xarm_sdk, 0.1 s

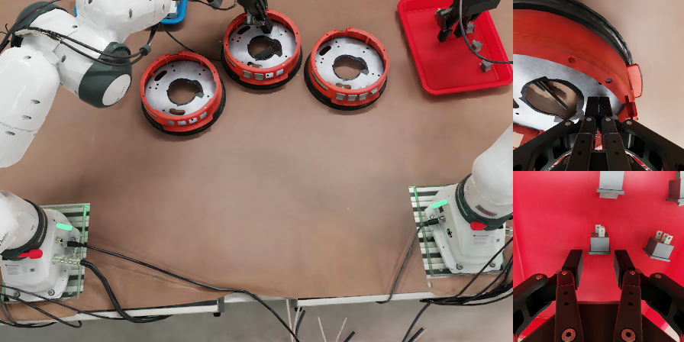R 521 -607 27, -13 -3 -99, 24 -97 0, 38. L 568 -73 48, -11 -39 -92, 94 -33 3, 0. Camera -249 8 1085, 34 -2 -94, -7 -100 0
right.set_servo_cartesian([520.6, -607.0, 27.4, -180.0, 7.4, 13.9])
right.set_gripper_position(390)
left.set_servo_cartesian([568.5, -72.5, 47.5, 178.4, 23.7, 70.3])
left.set_gripper_position(4)

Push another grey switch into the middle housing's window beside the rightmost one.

right.set_servo_cartesian([523.9, -606.9, 28.7, -180.1, 7.4, 13.9])
left.set_servo_cartesian([559.4, -64.9, 19.9, 179.6, 23.3, 70.1])
left.set_gripper_position(1)
